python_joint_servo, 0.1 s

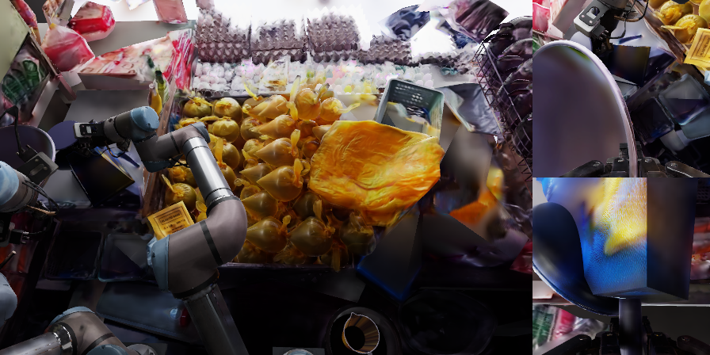R joints 117 -37 48 -149 -32 -36, 629 483 237, -4 94 -34, -100 -4 0, 24. L joints 54 -122 88 -55 -55 -179, 328 369 436, 33 47 -82, -48 -66 -57, 8. Camera 3 -206 1075, 51 6 -86, 3 -100 -5
right.servo_j([2.050, -0.652, 0.833, -2.601, -0.560, -0.628])
right.gripper.move(0.024)
left.servo_j([0.946, -2.133, 1.527, -0.968, -0.959, -3.123])
left.gripper.move(0.008)

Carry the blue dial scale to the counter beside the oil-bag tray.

right.servo_j([2.049, -0.665, 0.811, -2.566, -0.560, -0.629])
right.gripper.move(0.000)
left.gripper.move(0.000)
